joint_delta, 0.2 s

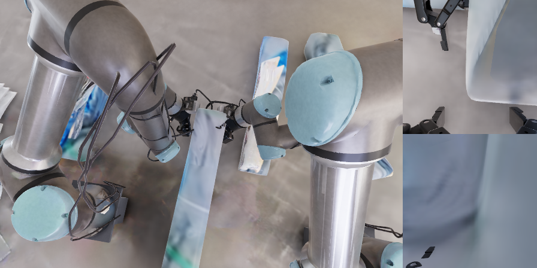R joints 111 -41 126 -185 -67 115, 378 23 27, 1 42 -91, 100 -3 0, 88. L joints 50 -40 135 -200 -109 -130, 380 126 27, -2 -40 -92, -100 4 0, 88. Camera 80 34 937, 27 6 -96, 15 -99 -2

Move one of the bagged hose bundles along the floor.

R484502448549510483500 L531490441572488533499
